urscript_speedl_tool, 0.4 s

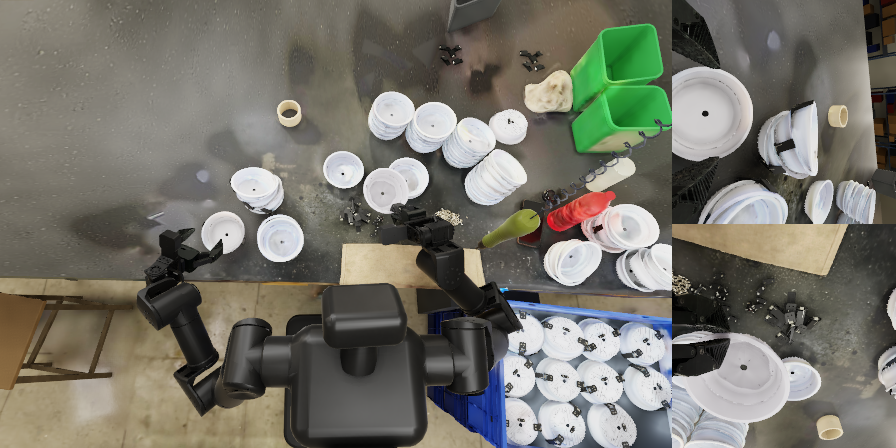R 196 1042 369, -25 82 51, -15 -56 82, 6. L -401 1087 312, 30 60 74, 93 -1 -36, 95. Camera 1215, 1 95 30, 100 -1 0

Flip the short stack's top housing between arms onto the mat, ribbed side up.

speedl(in_tool([0.047, -0.030, -0.032, 0.00, 0.12, -0.09]), a=5) # right
rq_move(255) # right
speedl(in_tool([0.000, 0.000, 0.000, 0.00, 0.00, 0.00]), a=5) # left
rq_move(0) # left
